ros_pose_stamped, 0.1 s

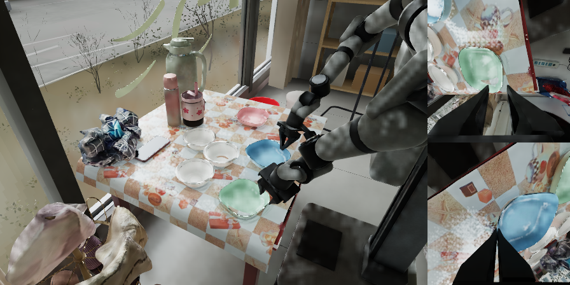R 309 -14 67, 17 29 -94, 46 82 34, 1. L 267 269 87, 32 -11 -94, -89 32 -34, 34. Camera 130 821 673, 40 -71 -58, -87 -49 0
right_pose: {position: {x: 0.3088, y: -0.0137, z: 0.0673}, orientation: {x: 0.247, y: 0.954, z: 0.166, w: 0.045}}
right_gripper: {position: 0.0015}
left_pose: {position: {x: 0.2667, y: 0.2687, z: 0.0868}, orientation: {x: -0.566, y: 0.807, z: -0.139, w: 0.100}}
left_gripper: {position: 0.0336}

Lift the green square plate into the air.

right_pose: {position: {x: 0.3095, y: -0.0145, z: 0.0743}, orientation: {x: 0.245, y: 0.954, z: 0.165, w: 0.043}}
right_gripper: {position: 0.0000}
left_pose: {position: {x: 0.2605, y: 0.2738, z: 0.0819}, orientation: {x: -0.567, y: 0.805, z: -0.141, w: 0.100}}
left_gripper: {position: 0.0342}
